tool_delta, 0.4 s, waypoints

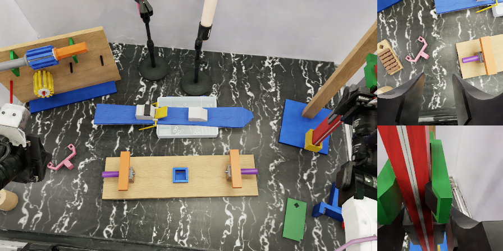R 398 562 342, 26 2 97, 97 1 -26, 42. L -320 604 204, 14 64 76, 98 1 -18, 37. Camera 893, 1 91 41, 100 -1 0

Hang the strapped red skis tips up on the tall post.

R507496512500506499458 L500501499500499500501
